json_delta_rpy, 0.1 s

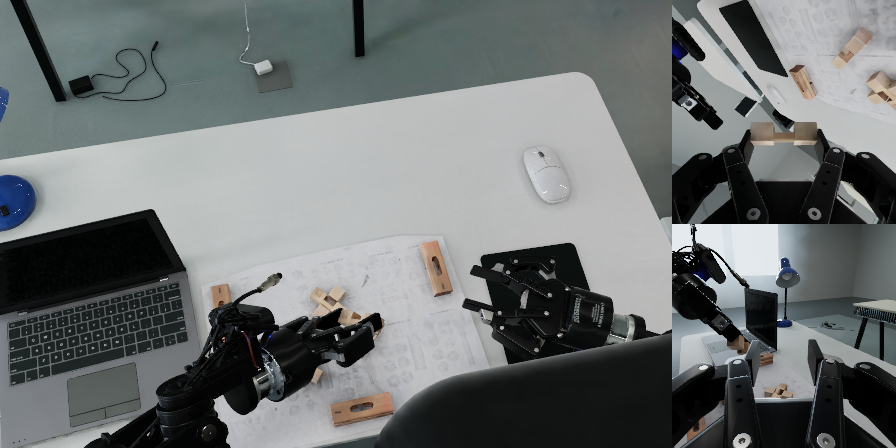R 332 -151 214, 46 89 1, 89 -46 0, 45. L 330 2 170, 43 -77 -47, 43 63 -65, 65. Camera 85 72 964, 44 -7 -90, -16 -99 0

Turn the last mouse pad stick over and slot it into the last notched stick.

{"right": {"position": {"x": -0.4, "y": 0.8, "z": 0.0}}, "left": {"position": {"x": 4.5, "y": -4.6, "z": -25.5}, "rotation": {"roll": 8.7, "pitch": -4.1, "yaw": -3.0}, "grip": 0.57}}
